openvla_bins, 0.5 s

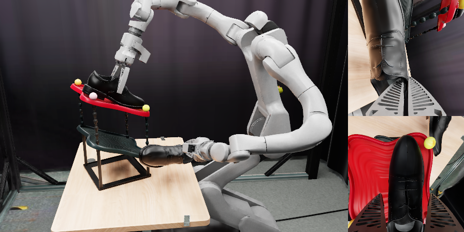R -256 -122 1456, -37 92 10, 47 28 -84, 116. L 51 142 1532, -44 2 90, 12 -99 8, 7. Camera 816, 0 -94 -34

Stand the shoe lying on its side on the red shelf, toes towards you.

157 89 145 128 122 130 250 158 93 150 105 143 168 0
